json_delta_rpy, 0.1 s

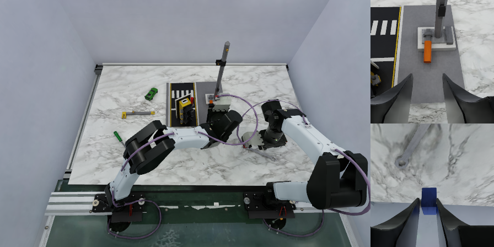R 222 -356 76, 4 -19 -98, 99 13 2, 20. L 373 -100 109, 97 -1 -26, 0 -100 2, 38. Camera -108 40 840, 49 -1 -87, -1 -100 0

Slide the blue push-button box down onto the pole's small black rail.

{"right": {"grip": 0.00}, "left": {"grip": 0.46}}
